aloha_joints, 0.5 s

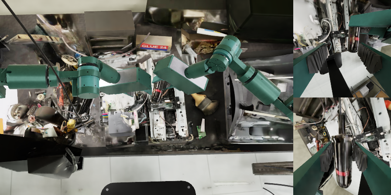R joints -43 74 51 -82 50 80 76, 478 -48 264, 18 49 -85, -33 -79 -52, 38. L joints 0 75 6 -88 -86 58 -87, 430 23 309, 8 -43 -90, -7 -90 42, 59. Camera 33 14 1331, 34 -1 -94, -3 -100 0
[-0.008, 1.311, 0.102, -1.528, -1.509, 1.007, -1.511, 0.74, -0.748, 1.300, 0.885, -1.429, 0.873, 1.396, 1.320, 0.48]

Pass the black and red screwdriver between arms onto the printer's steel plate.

[-0.001, 1.299, 0.083, -1.616, -1.422, 0.959, -1.611, 0.76, -0.746, 1.297, 0.883, -1.428, 0.868, 1.399, 1.321, 0.00]
